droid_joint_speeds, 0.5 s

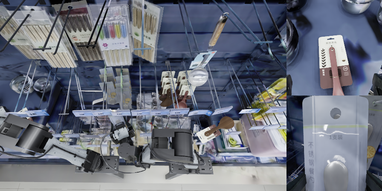R joints 85 110 31 70 62 2, 179 124 944, 92 39 -8, 39 -91 10, 62. L joints 75 114 69 -2 29 28, 205 687 899, 63 46 -63, 59 -81 0, 93. Camera -102 -6 1707, 49 1 -87, 1 -100 -1

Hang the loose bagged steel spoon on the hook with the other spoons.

[0.00, 0.10, 0.16, 0.09, 0.20, -0.06, 0.42, -0.02, 0.04, -0.35, 0.39, -0.08, -0.13, 0.05]
